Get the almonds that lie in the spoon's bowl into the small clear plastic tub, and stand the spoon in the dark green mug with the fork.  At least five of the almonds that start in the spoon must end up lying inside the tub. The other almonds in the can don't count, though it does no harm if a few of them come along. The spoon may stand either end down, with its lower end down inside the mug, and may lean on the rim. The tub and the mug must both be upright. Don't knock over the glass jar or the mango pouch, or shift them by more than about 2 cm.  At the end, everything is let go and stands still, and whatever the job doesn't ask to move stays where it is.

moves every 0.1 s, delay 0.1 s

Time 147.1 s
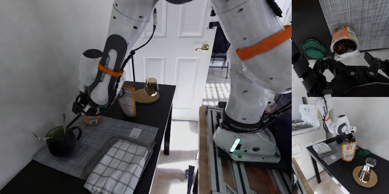C533 R415617404463590523447500415088e519487360

hold
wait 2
R501499500500502499500
R501498500500504499500
R500496500499511498500
R500495500499516497500
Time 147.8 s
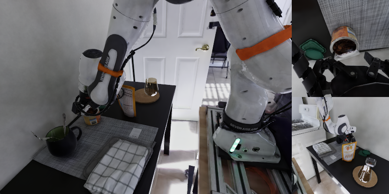C533 R415617404463590522446499416088e519487360

R499493500499521496500
R497492499498524496500
R496493499498527497500
R495494500498527497500
R495494501497528497500
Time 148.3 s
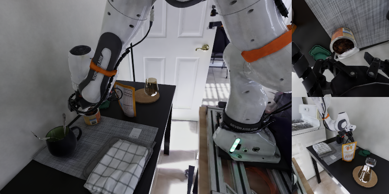C533 R416614403474592528425499433088e518487352

R494495502497528497500
R494494502497526498500
R494494502498525498500
R494496500498519499500
R495497499499515499500
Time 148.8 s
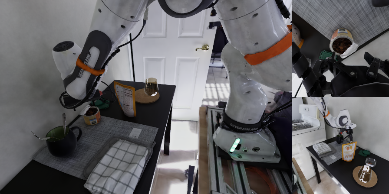C533 R415612404487594530408500461088e517490347

R496499498499509500500
R497500498500505500500
R498500498500503500500
R498500497
R498499497
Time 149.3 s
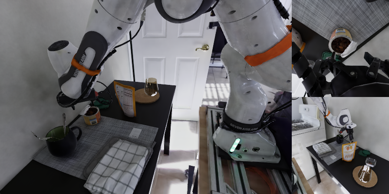C533 R414611404490595531405500469088e516491346

R498499497
R499500498
hold
hold
hold
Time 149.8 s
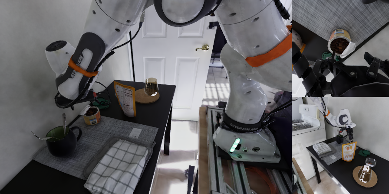C533 R414611403490595531405500470088e515492344

hold
hold
hold
hold
R501494498499500500460
R503489497498501500460
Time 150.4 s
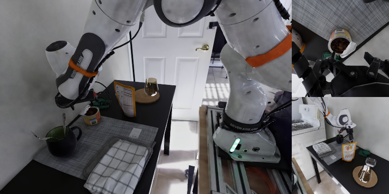C533 R414611404490595531404500471087e515492344

R507474494497504499460
R512460490495507499460
R517453483492516499465
R522452477489523499475
R524458475487529500485
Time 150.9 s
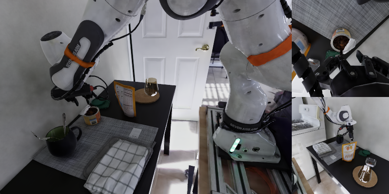C533 R416603402495596528402501480043e518488344

R524465475487533500494
R524470476487535501500
R523472476487536502500
R521473477488536503500
R520473477488536503500
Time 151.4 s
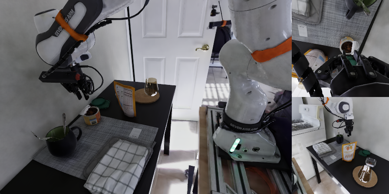C533 R423591394504599513402501521032e525482345

R518477477487536502500
R516481477486537502500
R511487479485537500500
R506491481485536499500
R500496484484535499500
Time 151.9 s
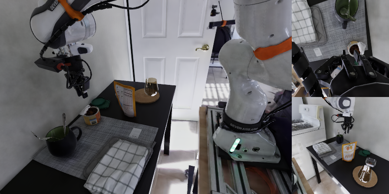C533 R426584387504600495421506561032e528478347

R494497487483535499500
R490499489482535499500
R486501489482535500500
R484504489482534501500
R484505489482534502500
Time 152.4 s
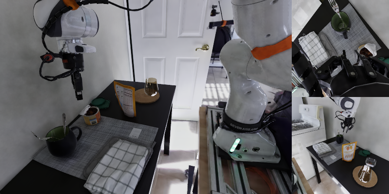C533 R424583381496596472454523585032e528478349

R485505488483534503500
R486506489484534505500
R489506491487530506500
R493504491488526506500
R498500493491520505500
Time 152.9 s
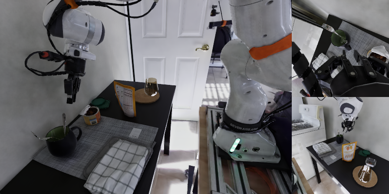C533 R416585377477588457486540590032e527479351

R502497495493515504500
R505494497496510502500
R506494498497507501500
R506494499498506501500
R506495499499505501500
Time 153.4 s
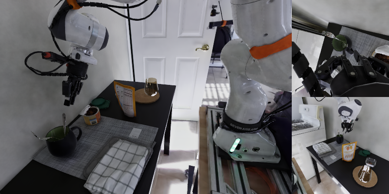C533 R415586375469584455496545589032e528478351

R506496500499504501500
R506496499499503501500
R505496500
R503498500
hold
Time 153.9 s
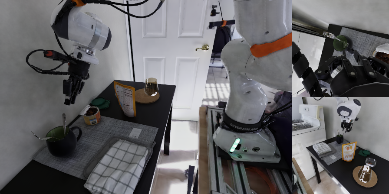C533 R416585375466583456498547588032e530476353

hold
R499503501
R499503502
R499502502
R499502502
R499502502
R499502502
R499502502
R499502502
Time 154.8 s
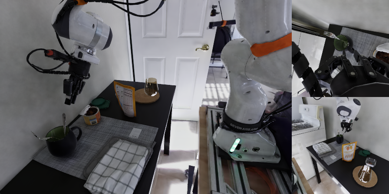C533 R416585375466583456498547588032e531475353

R498502502
R498502502
R498501502
R498501501
R498500501
hold
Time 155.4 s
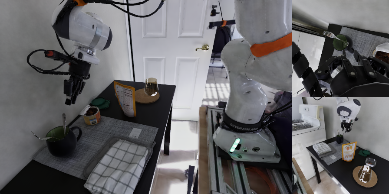C533 R416585375467583456499546589032e531475353

hold
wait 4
R499502499
R498504498499501500500
R494510495498501500500
R491516491496502500500
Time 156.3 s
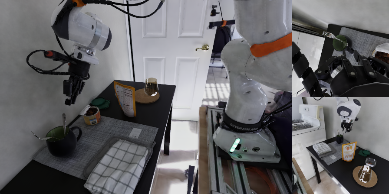C533 R416586375467584456499546589032e530476352

R486522487495503501500
R482525484494504501500
R484520487495503502500
R485518489496502502500
R486515490497501503500
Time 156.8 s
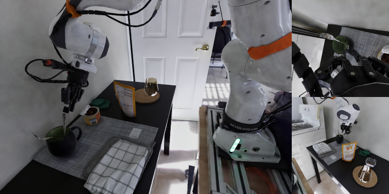C533 R413593372467582454503550587032e526480351

R487511491498501503500
R488510491498500503500
R489509492499500503500
R490509493499500504500
R490508493499500504500
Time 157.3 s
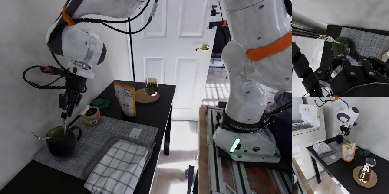C533 R411598369467582453504551586032e522483351

R491507494499500504500
R492507494499499504500
R492507494499499504500
R492505495499499504500
R493503496499499504468
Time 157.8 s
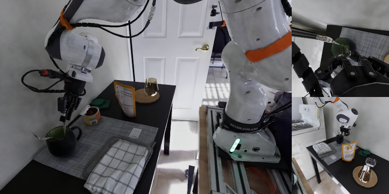C533 R409601368467582453504551586032e521485350

R494501497499499504468
R495500497499500504470
R495500497499500504480
R495500497499499504489
R497500498499499503500
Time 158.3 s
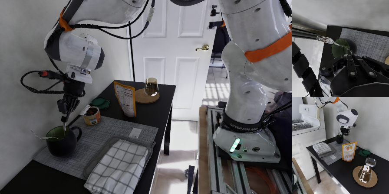C533 R408601367466581453504551586003e520485350

R498500499
R499501499
hold
hold
hold
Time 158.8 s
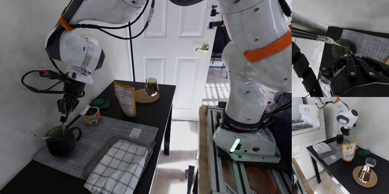C533 R408601367464580452502552585003e520485351

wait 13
R501497500
R502493500
R503485501
R504477502
R505468504
R506460505
R508449507
R510441509
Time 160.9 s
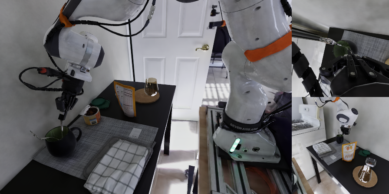C533 R407597367464580452501552586003e522484351

R511436509
R513435509
R518436507501501498497
R524438505503501498497
R530445501504501498497
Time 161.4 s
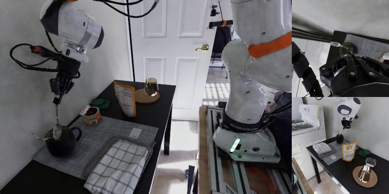C533 R407578370463580453501550586003e530477353

R535452497504501498497
R534464498503501498497
R530473500503502498497
R523483502502502499497
R518489504501502499497
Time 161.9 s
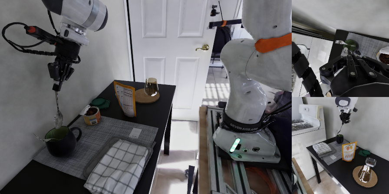C533 R413565368465583456500547589003e540470354

R514493505
R512494506501503499497
R511493506
R511492506
R510491504
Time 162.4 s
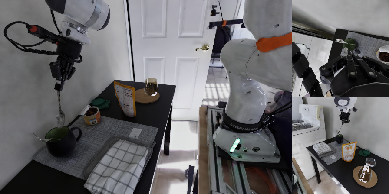C533 R415564369465583458501546589003e542468355

R508493502
R505496500
hold
hold
R498502500
